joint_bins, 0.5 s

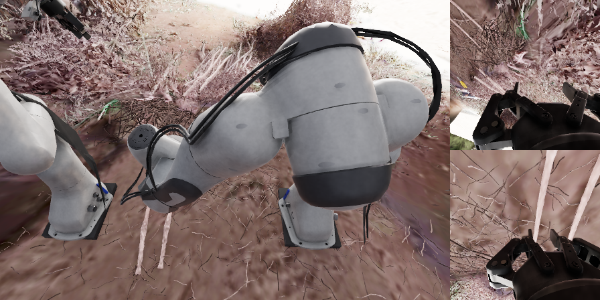R joints -20 -38 116 -141 37 152 61, 66 85 56, 29 1 -96, -8 100 -1, 41. L joints 122 13 -108 -117 -14 114 56, 540 474 347, 14 -39 -91, 62 75 -23, 88. Camera -406 -126 773, 65 3 -76, 3 -100 0

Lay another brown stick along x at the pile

128 128 128 128 129 129 126 120 128 128 128 128 128 128 128 255
